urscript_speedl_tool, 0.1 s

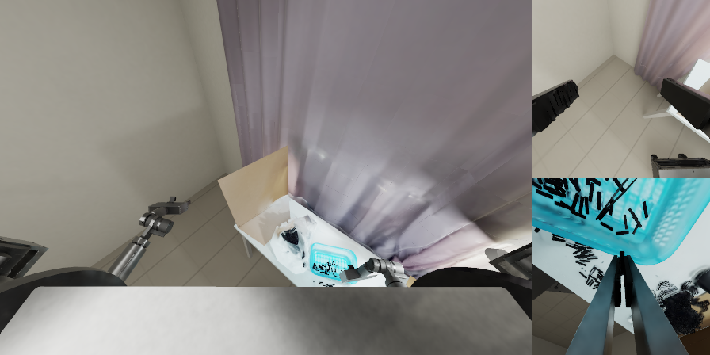R 469 1127 209, 0 100 0, 99 0 14, 4. L -528 874 574, 0 67 74, 100 0 -1, 96. Base. Camera 1237, -1 75 66, 100 1 0

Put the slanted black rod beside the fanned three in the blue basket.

speedl(in_tool([0.113, -0.003, -0.079, -0.02, 0.06, 0.33]), a=5) # right
rq_move(255) # right
speedl(in_tool([0.000, 0.000, 0.000, 0.00, 0.00, 0.00]), a=5) # left
rq_move(1) # left
set_base([0.000, 0.000, 0.00])
